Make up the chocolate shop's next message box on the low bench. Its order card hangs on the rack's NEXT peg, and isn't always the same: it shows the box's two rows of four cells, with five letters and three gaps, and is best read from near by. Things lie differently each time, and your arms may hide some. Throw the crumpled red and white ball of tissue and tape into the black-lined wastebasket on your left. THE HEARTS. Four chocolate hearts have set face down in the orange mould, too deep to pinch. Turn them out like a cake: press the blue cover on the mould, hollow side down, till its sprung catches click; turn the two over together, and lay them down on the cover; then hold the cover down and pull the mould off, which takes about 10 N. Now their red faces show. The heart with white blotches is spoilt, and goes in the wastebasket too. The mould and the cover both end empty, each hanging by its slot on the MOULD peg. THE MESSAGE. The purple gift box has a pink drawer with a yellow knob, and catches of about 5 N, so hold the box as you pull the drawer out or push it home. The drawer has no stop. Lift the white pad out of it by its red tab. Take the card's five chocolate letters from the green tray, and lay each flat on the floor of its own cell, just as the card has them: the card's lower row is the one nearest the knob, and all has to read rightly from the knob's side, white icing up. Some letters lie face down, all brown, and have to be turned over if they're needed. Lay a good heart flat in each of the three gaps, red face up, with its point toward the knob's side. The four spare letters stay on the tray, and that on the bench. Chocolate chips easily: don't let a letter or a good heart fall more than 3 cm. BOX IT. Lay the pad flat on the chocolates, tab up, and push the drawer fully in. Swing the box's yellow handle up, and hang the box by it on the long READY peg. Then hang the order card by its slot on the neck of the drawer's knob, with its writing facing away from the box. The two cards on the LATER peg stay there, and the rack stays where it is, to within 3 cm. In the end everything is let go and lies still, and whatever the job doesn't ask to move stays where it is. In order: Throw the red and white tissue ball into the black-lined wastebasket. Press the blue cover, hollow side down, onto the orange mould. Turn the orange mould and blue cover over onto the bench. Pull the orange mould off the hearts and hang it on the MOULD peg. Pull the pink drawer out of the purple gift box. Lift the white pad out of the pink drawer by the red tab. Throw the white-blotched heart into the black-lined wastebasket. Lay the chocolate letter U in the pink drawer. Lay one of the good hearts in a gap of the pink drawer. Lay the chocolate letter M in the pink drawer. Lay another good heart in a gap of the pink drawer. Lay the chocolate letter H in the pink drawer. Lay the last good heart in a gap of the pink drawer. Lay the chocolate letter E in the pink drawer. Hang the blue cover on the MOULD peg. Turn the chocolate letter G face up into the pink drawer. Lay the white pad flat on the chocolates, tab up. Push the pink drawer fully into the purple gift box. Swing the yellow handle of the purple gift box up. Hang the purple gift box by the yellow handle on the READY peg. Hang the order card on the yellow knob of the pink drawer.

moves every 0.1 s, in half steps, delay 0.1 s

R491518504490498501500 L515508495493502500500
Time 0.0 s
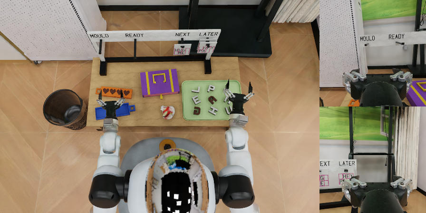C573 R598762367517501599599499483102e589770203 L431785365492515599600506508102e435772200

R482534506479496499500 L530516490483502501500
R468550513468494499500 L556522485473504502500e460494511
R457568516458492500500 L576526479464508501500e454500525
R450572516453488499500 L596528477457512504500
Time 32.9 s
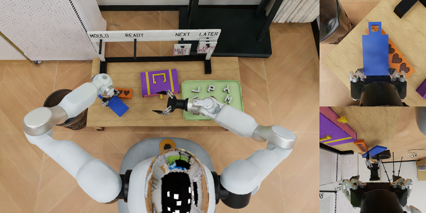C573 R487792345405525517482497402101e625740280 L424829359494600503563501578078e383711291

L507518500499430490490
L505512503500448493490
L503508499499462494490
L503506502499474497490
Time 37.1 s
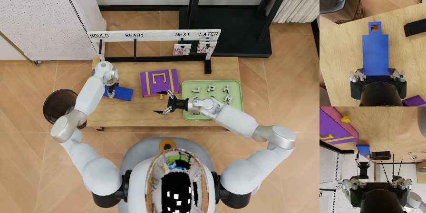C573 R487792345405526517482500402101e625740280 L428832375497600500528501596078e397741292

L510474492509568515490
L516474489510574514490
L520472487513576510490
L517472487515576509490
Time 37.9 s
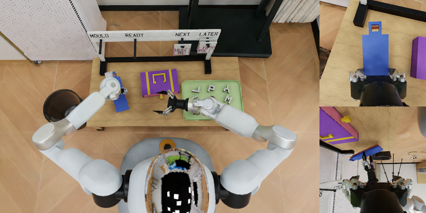C573 R487792345405526517482500402101e625740280 L434825369495596526598500520078e383730281

L517474480517576499490
L517476476517576496490
L508474479515576498490
L509476477515574495490
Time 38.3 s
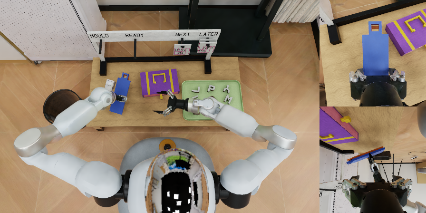C573 R487792345405526517482500402101e625740280 L438822365514592536592500462078e375717273

L512476481514574490490
L508476484513574487490
L502474489512572488490
L502476489510572487490
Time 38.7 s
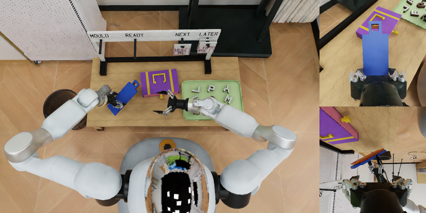C573 R487792345405526517482500402101e625740280 L442818359541587528556500417078e372710269

L507476493509572485490
R482506503 L505478496507564485490
R465510507 L503480499503556488490
R440516510 L501482503502544489490
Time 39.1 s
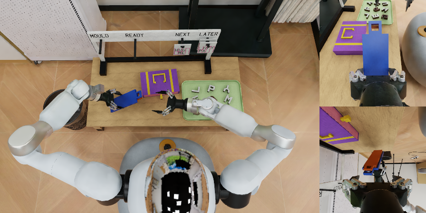C573 R485792346405526517482500402101e623741281 L445814354560580504506500400078e374710275

R429522515 L501484506502536492490
R437518511 L499488506503524495490
R454516509 L502490508502514497490
R478510510 L500490507501506498490
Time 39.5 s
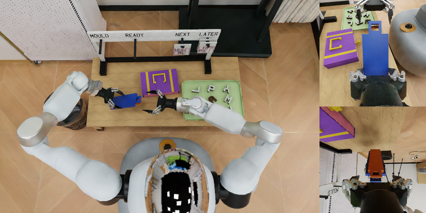C573 R472795348405526517482500402101e615746286 L445813352563577489482501402078e378712283

R492506505 L501490510
R502504504 L500490507
L501492506
L503492507
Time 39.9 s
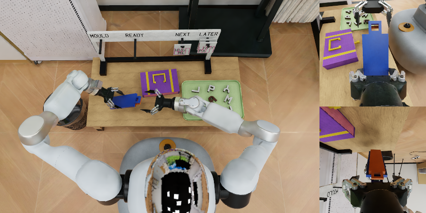C573 R470796348405526517482500402101e613747288 L445813353563577488481501402078e379713284

L501492506
L501494503
hold
hold
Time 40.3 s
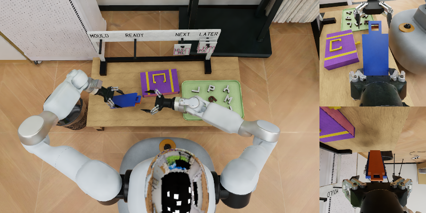C573 R471796349405526517482500402101e613748288 L445812353563577489481501402078e379712284

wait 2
R480508502
R459516505
R449518503500498500495
R455518505500498500495
R468514506
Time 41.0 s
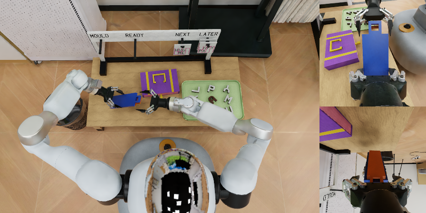C573 R463799349405526517483500402099e607750291 L445812353563577489481501402078e379712284

R474510508
R477508507
R476506504
R487504502
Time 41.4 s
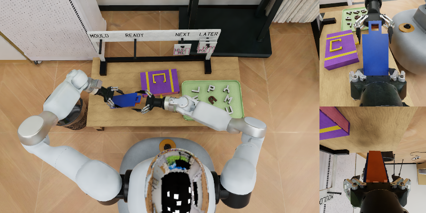C573 R457801350405526516483500401097e602752293 L445812353563577489481501402078e379712284

R492504502500500500495
R491504504500502500495
R485502502
R484504499
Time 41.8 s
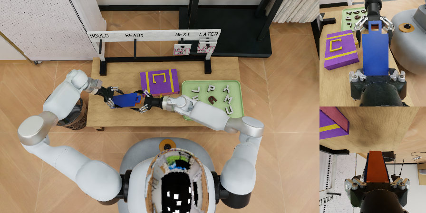C573 R455801351405526517482500402093e600753294 L445812353563577489481501402078e379712284

R486506501
R493506500500500500473
R498502499500500500473
R500502500500500500481
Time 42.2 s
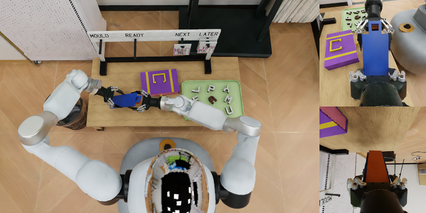C573 R453802351405526517482500402081e598754294 L445812353563577489481501402078e379712284

R500502500500500500488
R500502500500500500488
R500502500500500500488
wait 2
L500500500500500500521
L500500500500500500521
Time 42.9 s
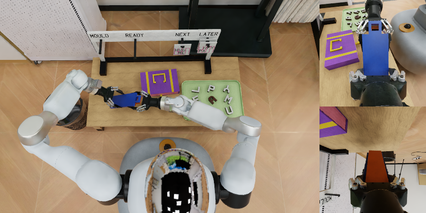C573 R453802351405526517482500402078e598754294 L445812353563577489481501402080e379712284

L498502499500500500516
R497488501 L498506496499500502505
R497488501 L484488499
R497490501 L470470503
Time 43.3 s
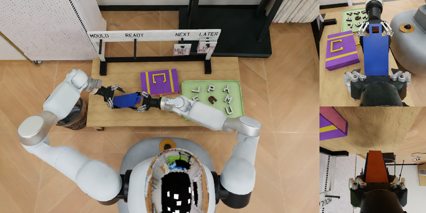C573 R453804351405527517482500402078e598754294 L445811353563576488480501402097e379712283

R497492501 L457448504
R499496502 L452438498
L448428485
L450420471
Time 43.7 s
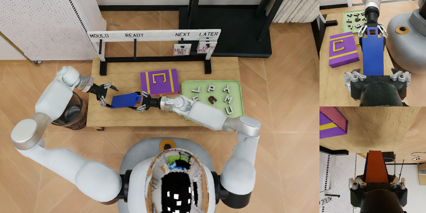C573 R453803351405526517482500402078e598754294 L437800352563577488480501402097e376708279

R500500500490502501490 L460432473
R500500500482504503490 L472448480
R498500499468508506490 L487474490501498506500
R496504495455512508490 L494490499503496511500
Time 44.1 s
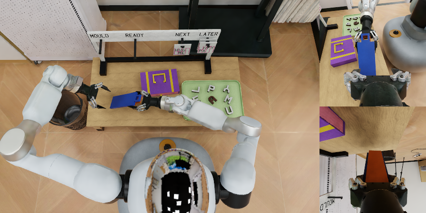C573 R453802352405526517480490403078e598755294 L429789347562577489481501402097e372703271

R496504495441516508490 L502496501503496518500
R499502494430518511490 L502494501502494523500
R496498495421522514490 L504492500505492526500
R496500495411524515490 L503492499504492531500
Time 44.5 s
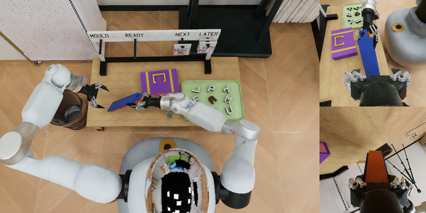C573 R453803352405527517470445422078e596759290 L428788347550586493486500401097e371701268

R492504490406526515490 L506492499504494528500e500478500
R489508491406526512490 L507492500503494525500e501480506
R483520485406526512490 L501496498502496520500
R481530486406526512490 L506496499503498514500
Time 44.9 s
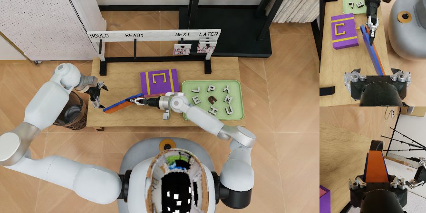C573 R452804351406530516467407485078e592766284 L428787347532595497492500400097e371698268

R485536486405526509490 L503512499501498510500
R487534490405526509490e469516490 L506522499500500507500
R485546491406530508490e466516491 L504538498501500510496
R484568488406530503490 L507548497500500512500
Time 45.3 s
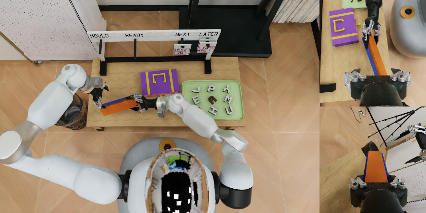C573 R449811349407534513479421557078e584771279 L428789348525597499493501400097e371698270

R482570484411530504490 L510562495499500516492
R482568487418530503490 L508572498501500517494
R486558489430526504490 L511578493498502518492
R487552490440520503490e472504504 L509580494500500519494
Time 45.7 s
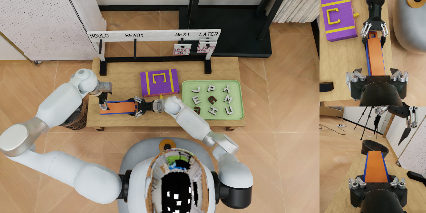C573 R446825347409540509498472596078e574775276 L430802348514599500493501400090e374700276

R491548495458514503490e483496513 L512578496500500519492
R495550497475508499490 L510576492498500518494
R496546495488504497490 L507566497499502516493
R496540495 L502558497501500514500
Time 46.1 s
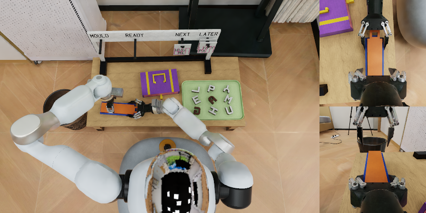C573 R445834347410542507508500600078e570776277 L432817348500600500493500400081e378704285

R498530496e498492518 L503542499501500510500
R498524496e504490521 L501534498500500507500
R499514497 L496518502
R499506497 L497508498
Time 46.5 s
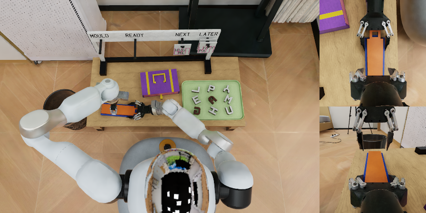C573 R444839346410542507508500600078e569775279 L433824347494600501492500400078e382707289

R499506497 L494502501
R500506496 L496502502
R502504497 L496502502
R502506497 L496502502
R502506497
R502504497
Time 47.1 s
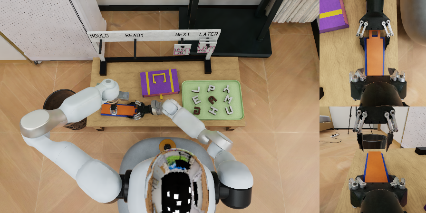C573 R444840346409542507508500600078e569775280 L433825347494600501492500400078e382707290

R502504497
R501504498
R501504498
R501504498
R501504498
R501504498 L509516501
R501504498 L518532502
R501504498 L522542499497500501495
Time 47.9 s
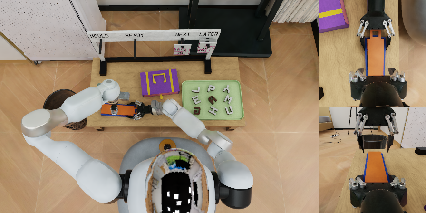C573 R444840346409542507508500600078e569775280 L433827348493600501493501400078e383708291

R501504498 L518542502498500499495
R501504498 L511538502
R501504498 L503534499
R501504498 L503520499
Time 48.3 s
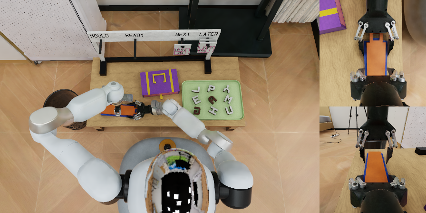C573 R444840346409542507508500600078e569775280 L436835348493600501492500400074e386713294

R501504498 L503510499
R501504498 L502502501500500500475
R501504498 L502498501500500500475
R501504498 L502498501500500500483
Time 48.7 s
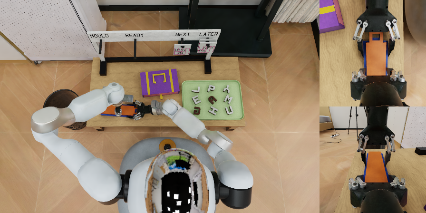C573 R444839346409542507508500600078e569775280 L436838348493600500493500400063e386714294

R501504498 L502500501500500500490
R501504498 L502498501500500500488
R501504498 L502498501500500500488
R501504498 L502494501
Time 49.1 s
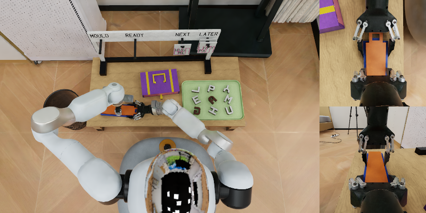C573 R444839346409542507508500600078e569775280 L436838348493600500493500400060e387714295

R501504498 L502488501e500484504
R501504498 L500484500e500480504
R504504500 L502482504
R504504500 L502484504
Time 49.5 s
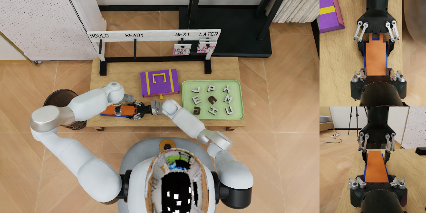C573 R443839346409542507507500600078e568775280 L436836347493600500493500400060e387712295

R503504502 L500486500
R503502502 L500474500
R503502499 L502466501
R503504499 L506460501
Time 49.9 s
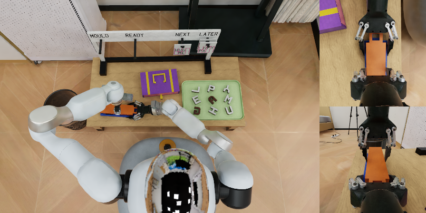C573 R444840346409542507507500600078e568775280 L435832348492600500493500400060e386710295

R502502501 L509458501
L509472501
L509488501
L509496501
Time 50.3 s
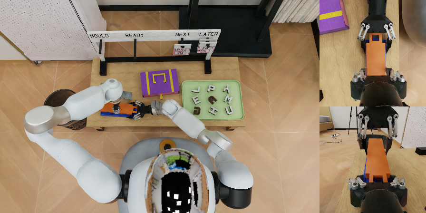C573 R444840346409542507508500600078e568775280 L435827348492600500493500400060e384707294

L509496501
L509496501
L507496500
L507498500
L507498500
L507498500
R503502499500500500519 L490486501
R503502499500500500519 L475474503
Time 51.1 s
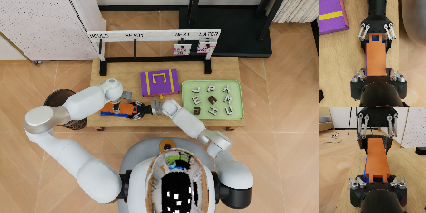C573 R444840346409542507508500600079e568775280 L435826348493600500493500400060e384707292

R500500500500500500515 L474470512511490490490
R493492500502500501505 L481472516520482482490
R510478499e530490512 L484470514526476474490
R528464496e550486510 L489466517530472467490
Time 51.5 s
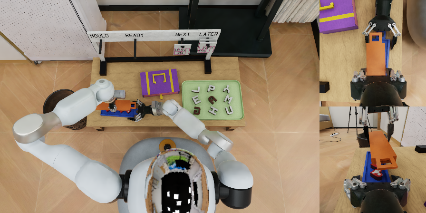C573 R445840346410542507508500600096e570774280 L433819351503599510501510401060e377704282

R549462500 L487468518530470467490
R548454499 L487474518530470467490
R544458501497506498500 L488478523533470466490
R543466506493512496500 L485480528533468466490
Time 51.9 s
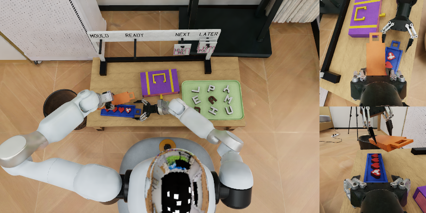C573 R454834346410544508509501600096e581772279 L433812357524590537528530409060e369704263

R542470512489526491489 L482480536532466463490
R546476521484540483489 L481482542535466463490
R542472516483542482484 L476488551534466464490
R542468519482544484489 L475494553532464463490
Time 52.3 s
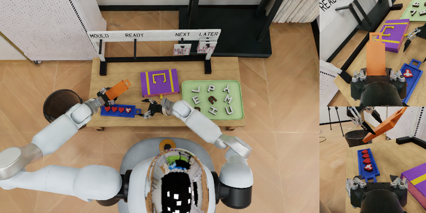C573 R465831350420555523533508594085e589773272 L432805367535567566559539429060e367703254

R546470521482544484485 L478496555534464464490
R544472520480544483490e538466542 L483502546534466464490
R540470522482544484485e567422609 L484504544533468462490
R562482529482546472490e562398639 L482504545533468462490
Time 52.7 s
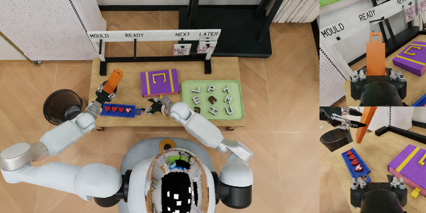C573 R474827354436568537562517577069e591772270 L430800380530535589585533458060e370710260

R570488524478548467485e525422612 L481502547534466464490
R572490524476550466490e492450582 L484500549534466464490e542602538
R566492522478550470485e467482550 L489500545530470467490e545602523
R550492522481546477489 L483500539525472471490
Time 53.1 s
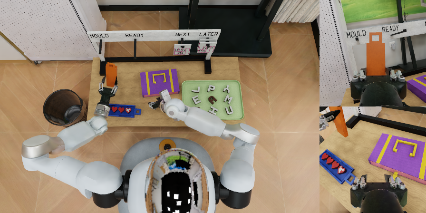C573 R488826359466584542587512548052e595761288 L428797391513504599598513487060e377727269

R544500520481542481486 L485500528519480481490
R545506523483542482491e456492534 L487502520515486488490e533580462
R534510517487532487491e473478540 L483504508506492494490e519552462
R527504517493522489494 L484508499
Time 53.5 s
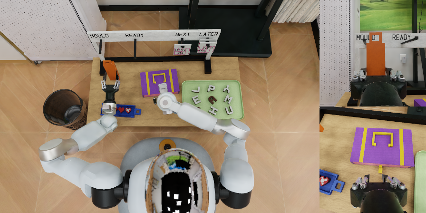C573 R497827362490593536598503518037e585761293 L427796396500490599600500500060e384744267

R515502509495512492500 L488502497
Re500490512 L495504497
R500498504e506490509 L495504497
R502498504 L497504498
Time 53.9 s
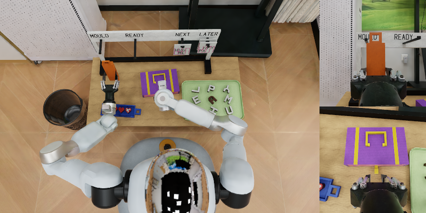C573 R499827363497594534599499511032e583759297 L426796396499490599600499501060e385746265

L497504498
hold
hold
hold
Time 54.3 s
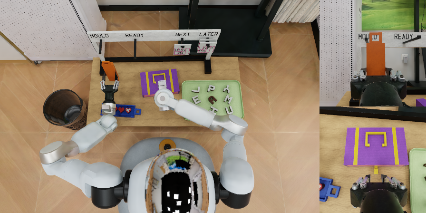C573 R500827363497594534599499511032e583759297 L426797396499490600600500501060e385745265

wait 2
L483496513503500499490
L467492527
L455484538504500500490
L456478541506500501490e512522488
L468488537e517530487
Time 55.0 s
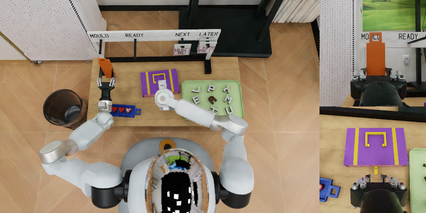C573 R500827364497594534599499510032e583759298 L419795401500488599600500500060e385746265

L484498530
L497498528
L498496529
L501494533e526532500
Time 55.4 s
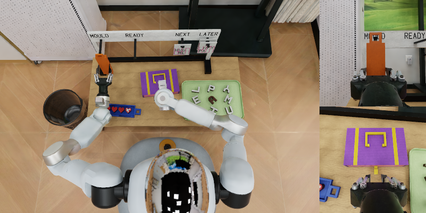C573 R500827364497594534599499510032e583759298 L416795407500488599600500500060e388750265

L501494536e531538496
L494498536
L493498538
L498496527
